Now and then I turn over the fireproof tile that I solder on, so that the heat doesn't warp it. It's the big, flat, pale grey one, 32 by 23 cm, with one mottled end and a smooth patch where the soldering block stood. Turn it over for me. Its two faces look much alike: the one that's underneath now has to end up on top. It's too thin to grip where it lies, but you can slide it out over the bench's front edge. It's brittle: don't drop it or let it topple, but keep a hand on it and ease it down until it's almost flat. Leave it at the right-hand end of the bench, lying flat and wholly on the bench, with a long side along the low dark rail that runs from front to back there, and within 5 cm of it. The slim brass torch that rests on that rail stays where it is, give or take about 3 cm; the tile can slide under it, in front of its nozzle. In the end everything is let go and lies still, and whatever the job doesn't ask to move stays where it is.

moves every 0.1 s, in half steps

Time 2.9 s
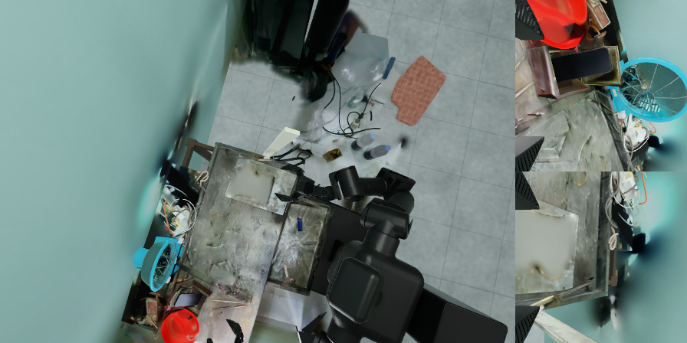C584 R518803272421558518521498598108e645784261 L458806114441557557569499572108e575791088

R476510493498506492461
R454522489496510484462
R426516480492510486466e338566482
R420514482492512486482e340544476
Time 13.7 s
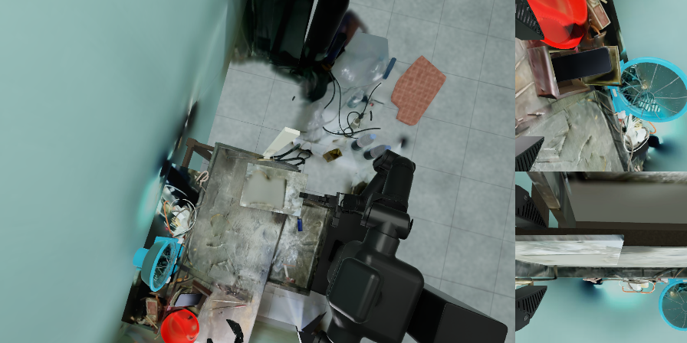C584 R551840257402513517487401502070e641767288 L458806114441557557569499572108e575791088

R484498502
R486498502
R490496500
R494498500
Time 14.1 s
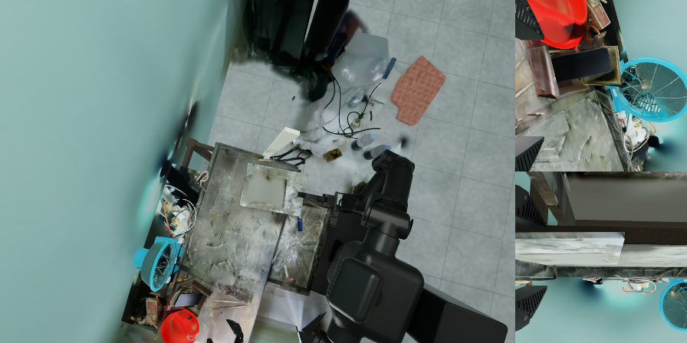C584 R549840257402513516487401502070e641768288 L458806114441557557569499572108e575791088

hold
hold
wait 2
R504496498500500502460
R508494498500500502460
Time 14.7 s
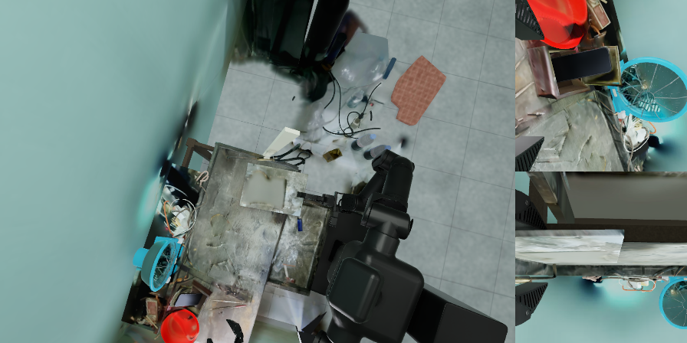C584 R549840257402512516488401502053e641768289 L458806114441557557569499572108e575791088

R510490498500500500460
R508480498500500500460
R508476498500500502467
R508476496500500502479
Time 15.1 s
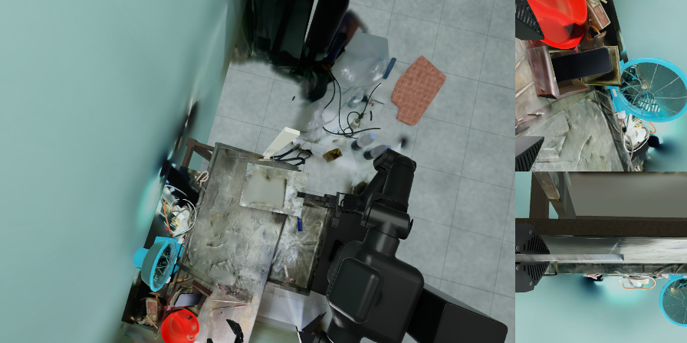C584 R551837257402512517488401502008e642766289 L458806114441557557569499572108e575791088

R506488498500500500492
R504496498500500500493
R502498498500500500493
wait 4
R500486500490500502493
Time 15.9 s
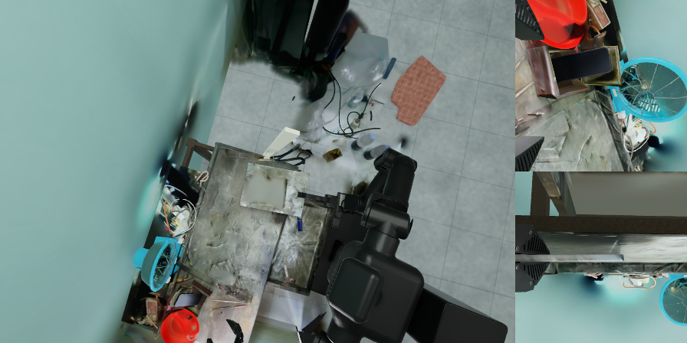C584 R551836257402512517488401503008e642764290 L458806114441557557569499572108e575791088

R498474500480502502493
R494458502468504501493
R492450506462506503493
R492448510460506503493
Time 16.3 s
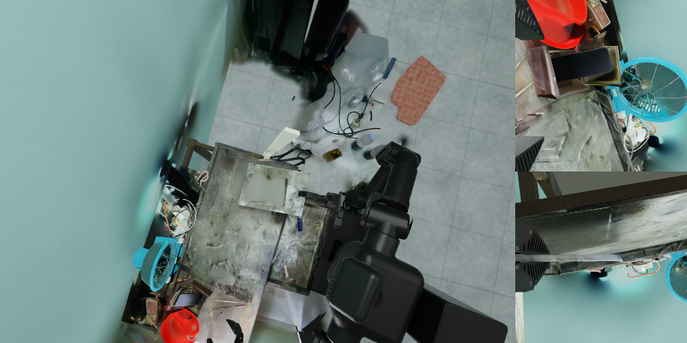C584 R550828258403515517490404526008e641757296 L458806114441557557569499572108e575791088

R490450512460506503493
R490450516460506503493
R490452516460506503493
R492454520460506503493
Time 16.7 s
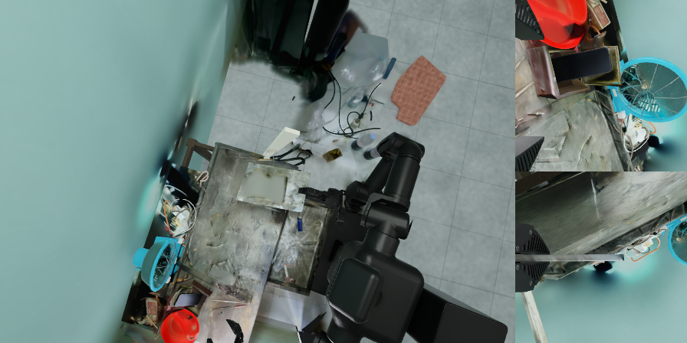C584 R549818261403518517494415552008e638746302 L458806114441557557569499572108e575791088

R492454522460506503493
R491458524460506503493
R491460526460506505493
R491464528462508505493
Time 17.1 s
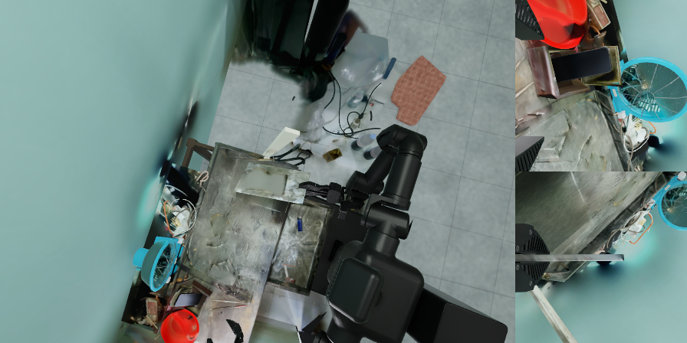C584 R548811267404521517499434575008e633735307 L458806114441557557569499572108e575791088

R491466530462508503493
R493468532462508505493
R493470532462508505493
R491474524462508505493
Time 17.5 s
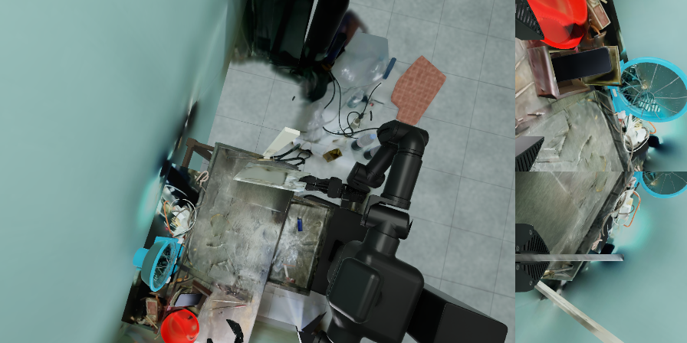C584 R547805273404523518506457590008e630728309 L458806114441557557569499572108e575791088

R492478516462510505493
R490482504462510507493
R488484496462510507493
R488488488462510507493
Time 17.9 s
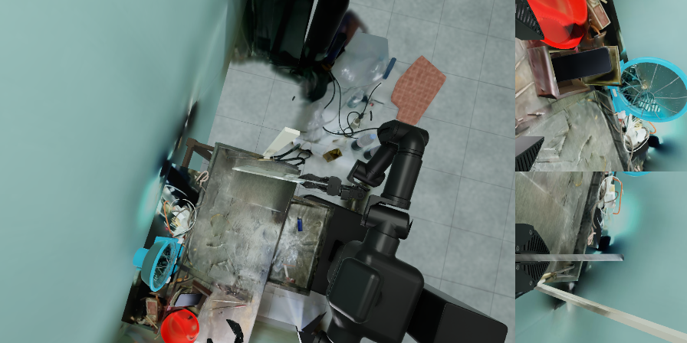C584 R546802274405524520516482597008e630728309 L458806114441557557569499572108e575791088

R488490482462510509493
R489492474460510509493
R489494472460510509493
R489498468460510511493
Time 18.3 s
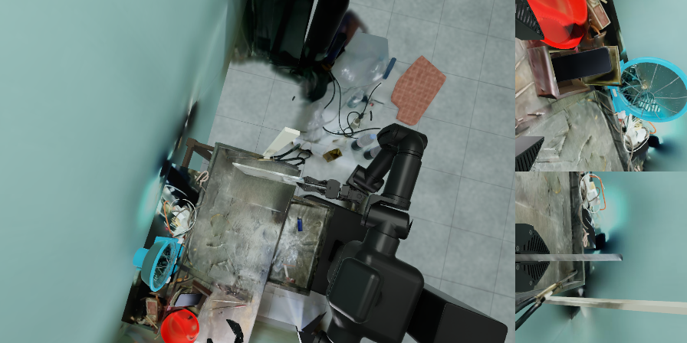C584 R544801270405525521524510597008e634736307 L458806114441557557569499572108e575791088

R489500462460510511493
R489502460462512511493
R491504460462512511493
R493508458462512513493
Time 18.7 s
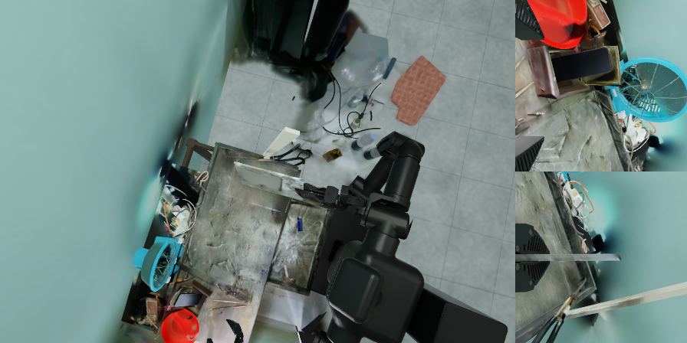C584 R543804263406525523531537588007e639748301 L458806114441557557569499572108e575791088

R493512460462512513493
R493514460462512515493
R495516460462510515493e533566441
R497520464462510515493e529560439
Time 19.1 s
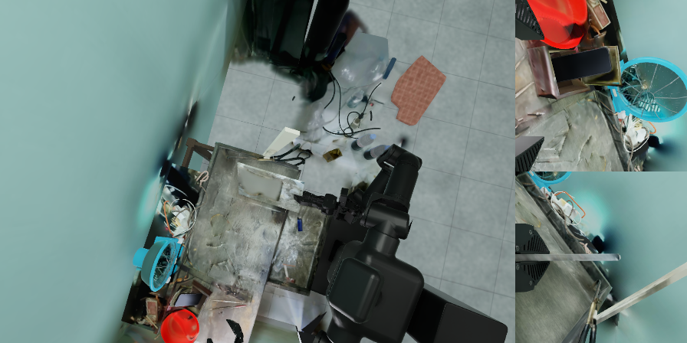C584 R543809255406524524534561572008e644762291 L458806114441557557569499572108e575791088

R501522468464512515493
R501526472464510517493
R501528472464508517493
R504530480464508517493
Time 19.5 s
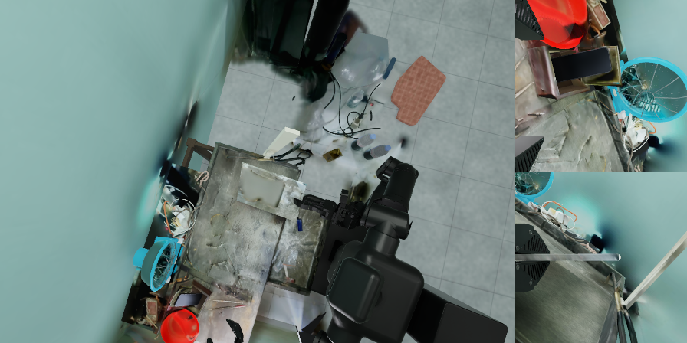C584 R544816250406522525532581549008e646771281 L458806114441557557569499572108e575791088

R504532484464508517493
R506534490464506515493e490522480
R506536494464506515493e494510492
R512538500462506515493
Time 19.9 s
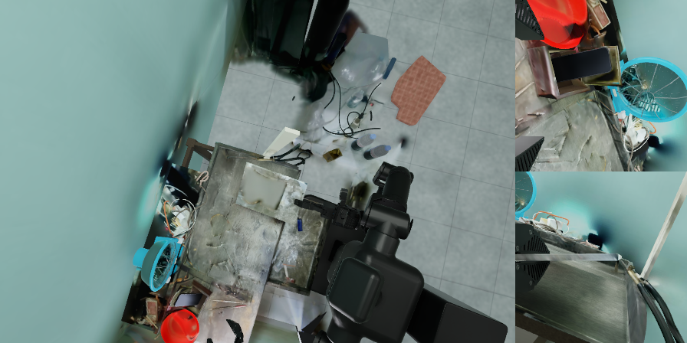C584 R546824249405519525525593525008e645775278 L458806114441557557569499572108e575791088

R512540504462508515493
R510540502464506515493e538480489
R510538504466506513493e546480483
R502526514476508509493
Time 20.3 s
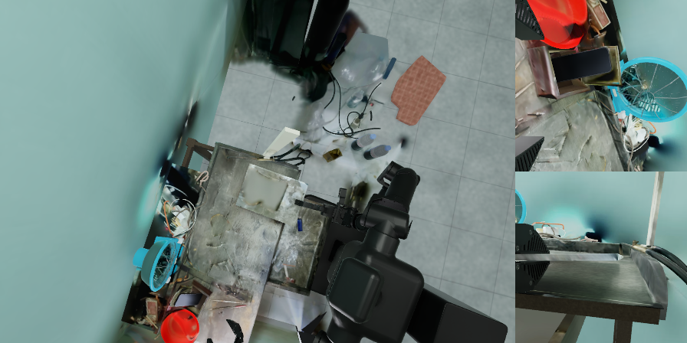C584 R547832248404517523517598501008e649773277 L458806114441557557569499572108e575791088

R492520518484506508493
R469510527494504504493
R451502535
R463498525
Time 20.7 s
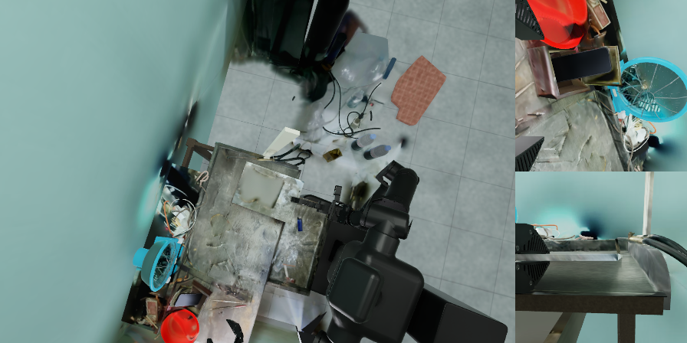C584 R542834252404516524515599495008e648774277 L458806114441557557569499572108e575791088

R468496521
R466500521
R463498523
R478498518
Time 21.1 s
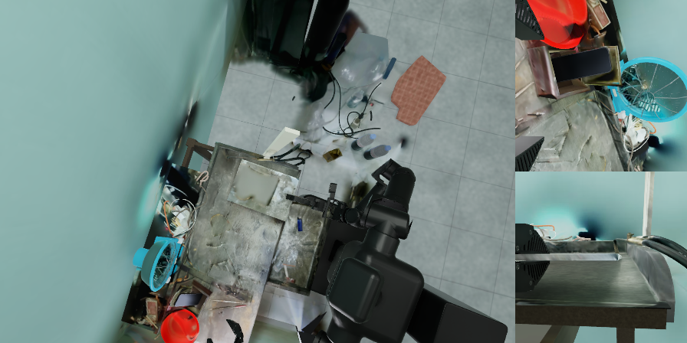C584 R536834254404516524515599495008e646775278 L458806114441557557569499572108e575791088

R482500514
R480500514
R480500516
R484500514e500504496
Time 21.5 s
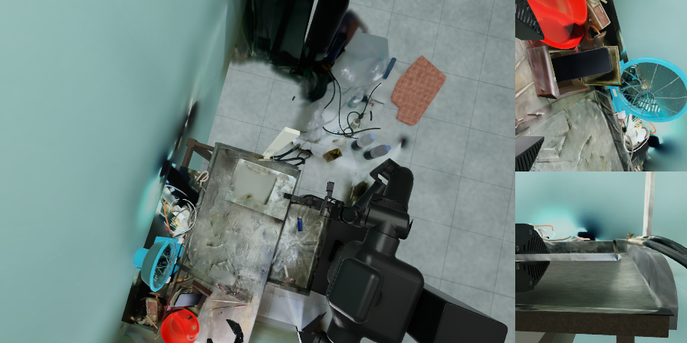C584 R533834256404516524515599495008e644775279 L458806114441557557569499572108e575791088

R484498514e500504496
R486500514
R486500514
R488500512
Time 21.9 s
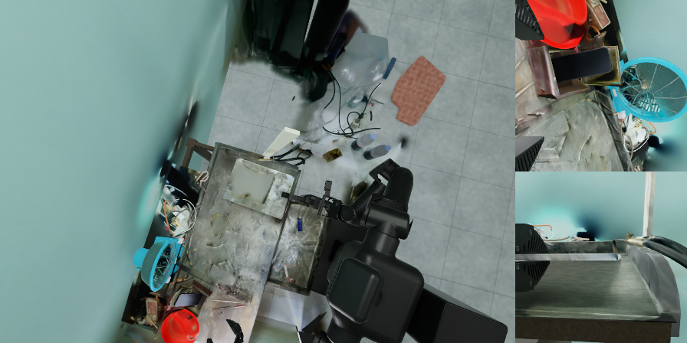C584 R531834257404516524515599495008e644776278 L458806114441557557569499572108e575791088

R494498510
R496500508
R496500508
R496498508
R498498508
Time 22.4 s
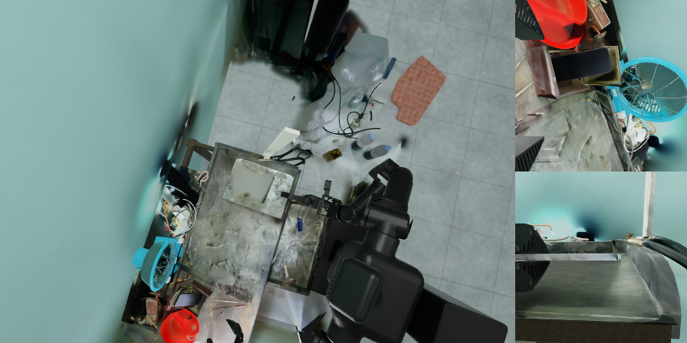C584 R530834257404516524515599495008e643776278 L458806114441557557569499572108e575791088

R498500506
R500500504
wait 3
R496498504498500488527
R492496504495500476527
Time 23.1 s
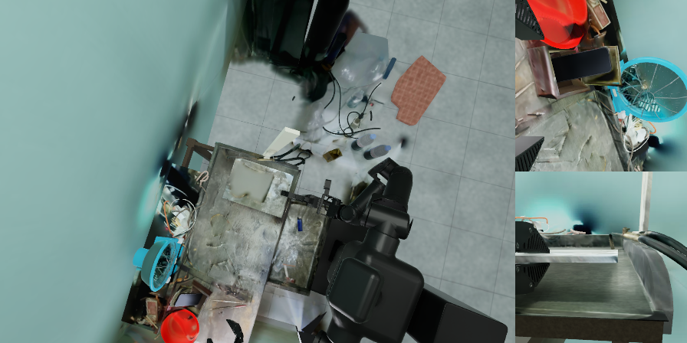C584 R530836259406524525523597495019e642775280 L458806114441557557569499572108e575791088

R490496496491498474522
R490504490491498474508
R494510490491498472500
R494510490491498472500
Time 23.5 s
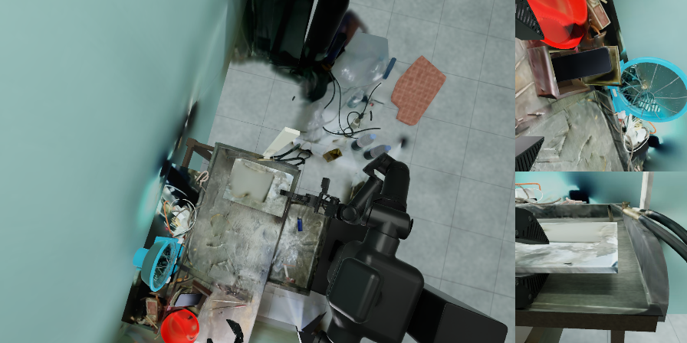C584 R531840259414546523545589488034e638773285 L458806114441557557569499572108e575791088

R496506490491498474500
R500504490491498474500e484498510
R510500486494496484500e504498500
R520498486
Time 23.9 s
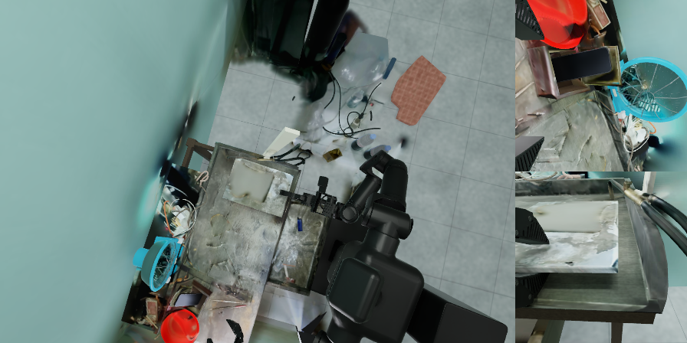C584 R532841259422559521557581485034e636773287 L458806114441557557569499572108e575791088

R526498485
R526498485
R528498485
R530498483e530494489
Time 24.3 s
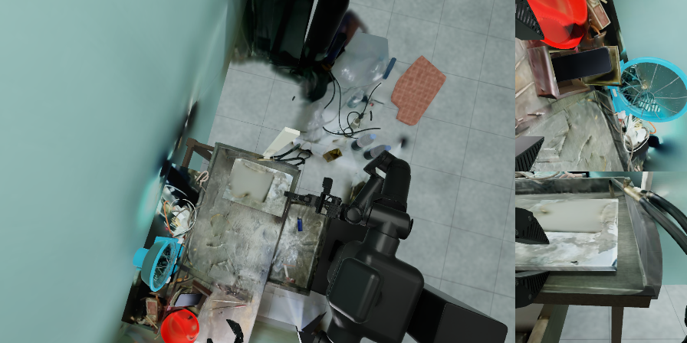C584 R537841257422559521557581485034e640771287 L458806114441557557569499572108e575791088

R538494481e536490487
R548494479
R548476479498500500500
R546458479500500502500
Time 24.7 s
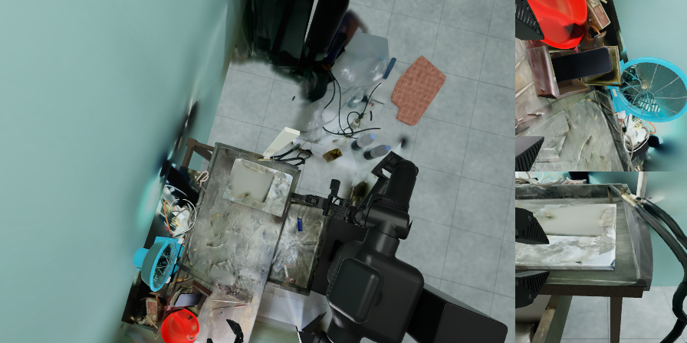C584 R544836256421557522555582486034e646768285 L458806114441557557569499572108e575791088

R536446479500498504500
R528440483498496504500e536468497
R516464486e530478495
R512494492
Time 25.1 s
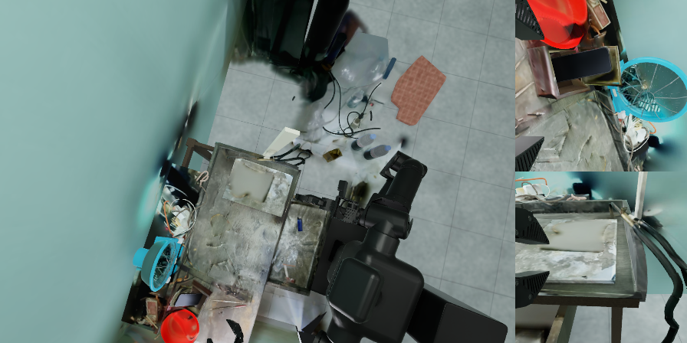C584 R549827254419554522553584486034e650763286 L458806114441557557569499572108e575791088

R504504492
R500502492
R500502490
R502502490
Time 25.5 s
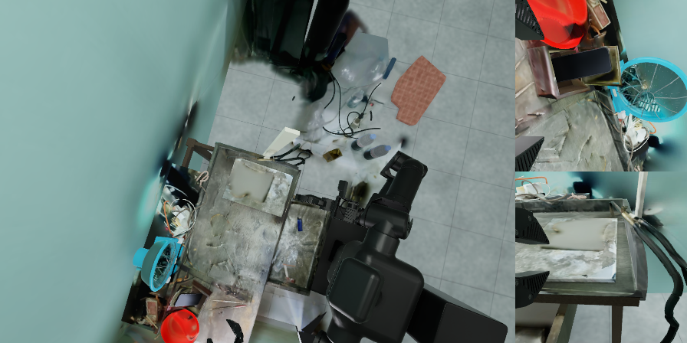C584 R549827254419555521553584486034e650763286 L458806114441557557569499572108e575791088

R502500494
R502500494
hold
hold
